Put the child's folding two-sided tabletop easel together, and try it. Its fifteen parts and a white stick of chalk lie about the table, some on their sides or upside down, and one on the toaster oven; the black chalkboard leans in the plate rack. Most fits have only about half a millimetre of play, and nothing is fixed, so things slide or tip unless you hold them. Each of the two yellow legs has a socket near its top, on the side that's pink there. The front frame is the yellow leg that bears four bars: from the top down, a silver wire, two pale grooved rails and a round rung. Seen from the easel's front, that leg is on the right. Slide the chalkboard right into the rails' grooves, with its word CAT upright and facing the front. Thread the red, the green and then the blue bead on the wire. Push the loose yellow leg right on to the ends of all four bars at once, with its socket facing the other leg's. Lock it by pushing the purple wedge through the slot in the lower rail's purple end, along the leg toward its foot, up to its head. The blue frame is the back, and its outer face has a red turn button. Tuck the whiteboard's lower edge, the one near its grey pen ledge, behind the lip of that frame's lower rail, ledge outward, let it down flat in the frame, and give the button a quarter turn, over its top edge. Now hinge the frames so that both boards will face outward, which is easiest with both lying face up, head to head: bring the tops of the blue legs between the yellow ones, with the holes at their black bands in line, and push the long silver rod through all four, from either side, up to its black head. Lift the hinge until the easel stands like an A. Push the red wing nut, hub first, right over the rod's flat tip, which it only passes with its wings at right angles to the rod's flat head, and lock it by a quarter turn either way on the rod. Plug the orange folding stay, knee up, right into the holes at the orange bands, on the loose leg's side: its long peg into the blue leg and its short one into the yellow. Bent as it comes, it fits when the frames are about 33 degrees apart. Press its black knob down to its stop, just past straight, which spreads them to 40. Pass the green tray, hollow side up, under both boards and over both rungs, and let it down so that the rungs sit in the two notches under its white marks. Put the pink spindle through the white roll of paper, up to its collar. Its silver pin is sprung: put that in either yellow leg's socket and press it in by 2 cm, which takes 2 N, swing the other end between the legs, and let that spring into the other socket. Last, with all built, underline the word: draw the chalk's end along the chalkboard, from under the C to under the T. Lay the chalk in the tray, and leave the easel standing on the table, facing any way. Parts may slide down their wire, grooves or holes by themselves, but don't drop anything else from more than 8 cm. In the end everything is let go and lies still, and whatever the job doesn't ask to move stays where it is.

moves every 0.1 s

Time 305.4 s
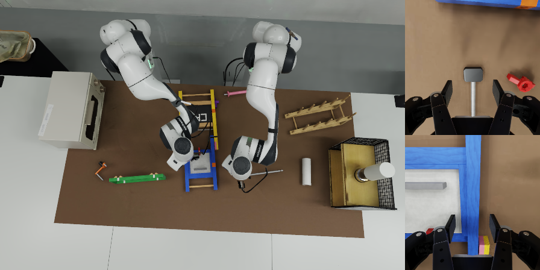C575 R477857315500600501400500493055e418752410 L546850293508600502486499599064e569754405

R503507496
R503505496
R503505496
R503504496
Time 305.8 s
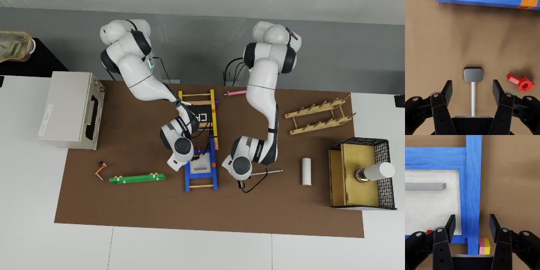C575 R477858315500600501400500493055e418752410 L546850293508600502486499599064e569754405

R503503496
R502501496500500500460
R502500496500500500460
R501499497500501500460
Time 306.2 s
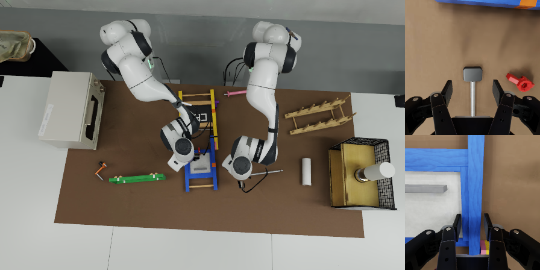C575 R478859314500600500400500493033e419753409 L546850293508600502486499599064e569754405

R501499499500500500461
R500499500500500500471
R499499500500500500471
R499499500500500500471
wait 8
R500498501
R501497501
R502498502
R504498503
R504499503
R504500503
R504501503
R504502503
R504502503
R504502503
R504502503
R504502503
R504502503
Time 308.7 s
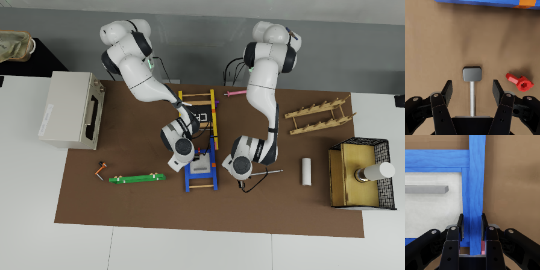C575 R478859314500600500400500493028e419753409 L546850293508600502486499599064e569754405

R503502503
R502502503
R501502502
R500502502
R500502502
R500502502
R500502502
R500502502
R500502502
R500502502
R500502502
R500502502
R500500501
R500498500
R498498502
R496498504500502500490
R496499504
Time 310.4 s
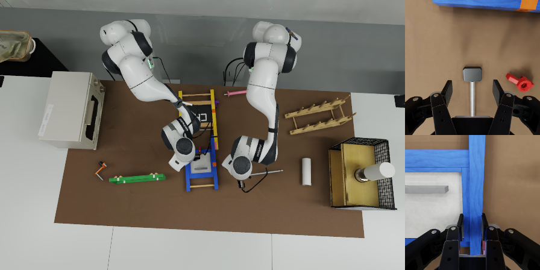C575 R479859314500600500400500493028e419753409 L546850293508600502486499599064e569754405

R496500504
R496501503
R496502503
R496502503
R496502503
R496502503
R496502503
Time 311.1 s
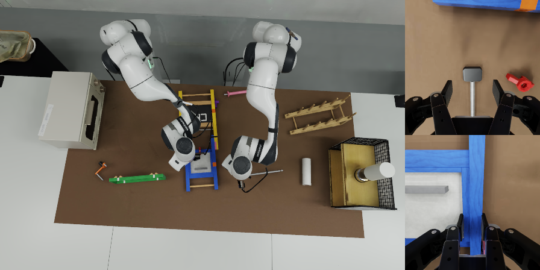C575 R479859314500600499400500493029e419753410 L546850293508600502486499599064e569754405

R496502503
R496502503
R496502503
R496502503
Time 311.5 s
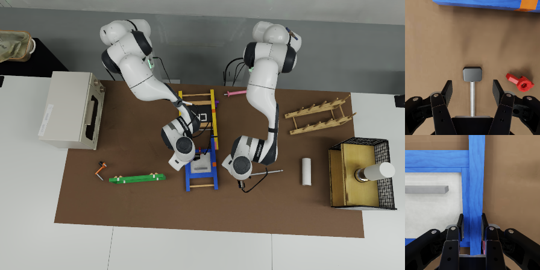C575 R479859314500600499400500494029e419752410 L546850293508600502486499599064e569754405

R496502503
R497502502
R497501502
R497501502
R497502502
R497501502
R497501502
R497501502 L501510500
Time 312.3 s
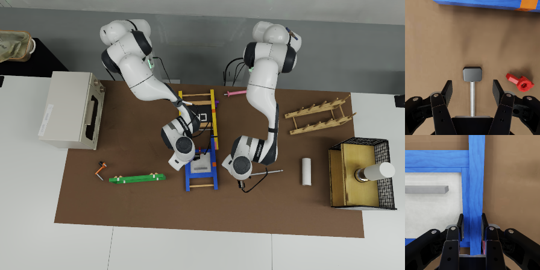C575 R479859314500600499400500494029e419752410 L546850293508600502486499599064e569754405

R497502502 L502518500
R497501502 L502523500
R497501502 L502523500
R497501502 L502520500
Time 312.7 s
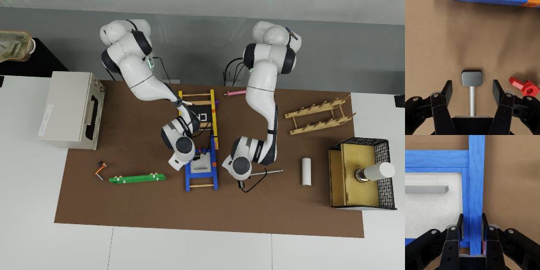C575 R479859314500600499400500494029e419752410 L546855294508600502486499599064e569755405

R497502502 L501515499
R497501502 L501512499
R497501502 L500511499
R497502502 L500511499
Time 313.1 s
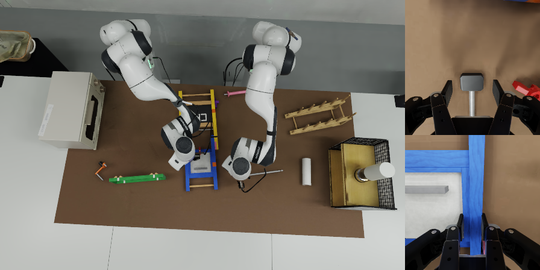C575 R479859314500600499400500494029e419752410 L547860294509600502486500599064e568756404

R497502502 L500511499
R497501502 L500509499
R497501502 L500506499
R497501502 L500504499
